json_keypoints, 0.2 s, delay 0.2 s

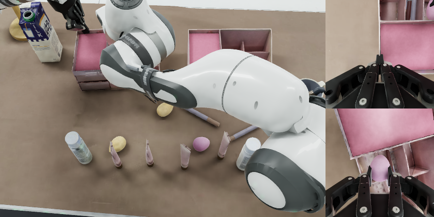R 594 218 92, 23 24 -94, 97 -13 20, 30. L 702 345 114, 3 -26 -96, -99 -12 0, 3. Camera -5 -3 863, 50 8 -86, 9 -99 -4
{"right": {"points": [566.3, 189.0, 205.2, 569.1, 221.0, 86.9, 618.0, 214.2, 96.9]}, "left": {"points": [698.2, 376.7, 229.8, 690.5, 344.0, 114.0, 713.3, 346.8, 114.0]}}

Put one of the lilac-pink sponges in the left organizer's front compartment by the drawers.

{"right": {"points": [560.1, 183.4, 197.8, 574.2, 212.8, 81.8, 594.2, 210.3, 85.5]}, "left": {"points": [698.2, 376.7, 230.0, 691.8, 344.2, 114.2, 711.8, 346.7, 114.2]}}
